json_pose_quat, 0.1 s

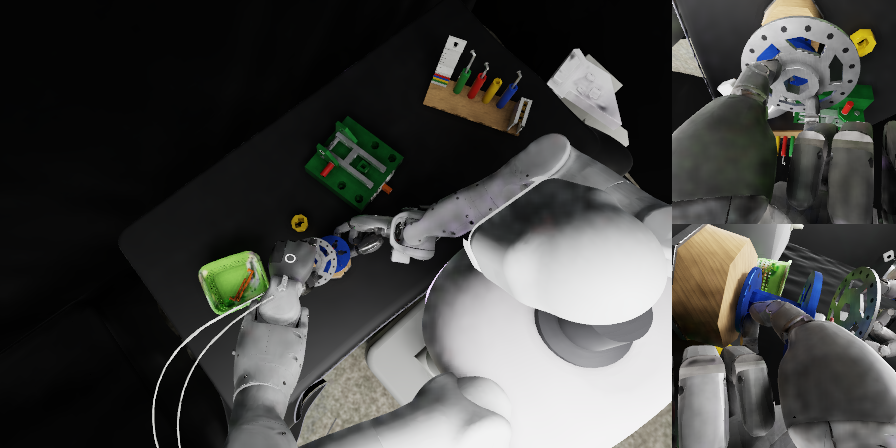R 353 172 62, -8 94 -34, -88 10 47, 0, tips -36 -92 188, -35 -96 188, -22 -78 94, -2 -80 88, 17 -86 79. L 356 241 177, 4 -10 -99, 87 -49 8, 40, tips -54 72 192, -54 124 193, -27 82 91, -7 83 86, 12 89 76. Camera 222 258 1208, 16 -11 -98, -59 -81 -1
{"right": {"position": [0.353, 0.172, 0.062], "rotation": [0.268, -0.440, 0.690, 0.508], "gripper": 0.000, "thumb": [-0.036, -0.092, 0.188], "index": [-0.035, -0.096, 0.188], "middle": [-0.022, -0.078, 0.094], "ring": [-0.002, -0.080, 0.088], "little": [0.017, -0.086, 0.079]}, "left": {"position": [0.356, 0.241, 0.177], "rotation": [0.052, 0.862, 0.505, -0.008], "gripper": 0.040, "thumb": [-0.054, 0.072, 0.192], "index": [-0.054, 0.124, 0.193], "middle": [-0.027, 0.082, 0.091], "ring": [-0.007, 0.083, 0.086], "little": [0.012, 0.089, 0.076]}}

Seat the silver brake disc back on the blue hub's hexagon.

{"left": {"position": [0.354, 0.198, 0.175], "rotation": [-0.002, 0.856, 0.517, -0.006], "gripper": 0.000}}
